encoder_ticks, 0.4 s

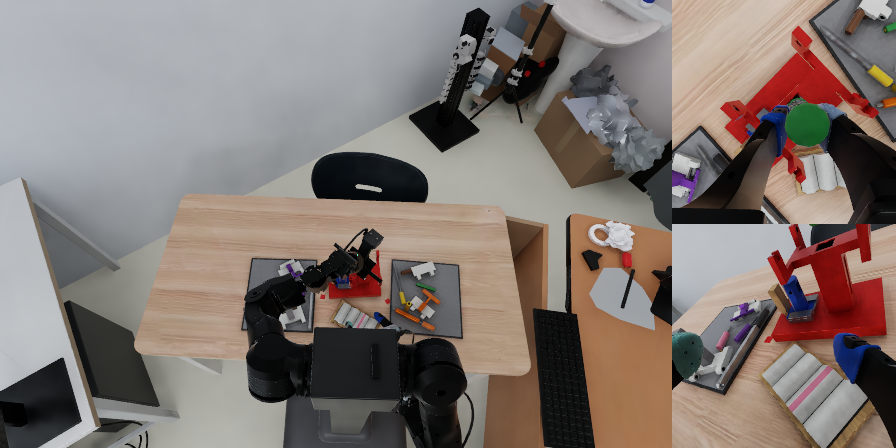R joints -27 10 -18 77 13 19 38, 184 -38 112, 88 45 -11, 37 -82 -44, 94. L joints -54 -16 68 86 -48 20 63, 339 -38 172, 37 -32 -87, -66 -76 0, 17. Camera -111 17 1246, 47 2 -88, 2 -100 -2
1738,2164,1844,2925,2201,2263,2477,94,1439,1862,2818,3030,1500,2281,2760,17

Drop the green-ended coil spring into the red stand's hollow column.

1738,2164,1844,2925,2201,2263,2477,95,1454,1865,2831,3012,1509,2271,2733,0
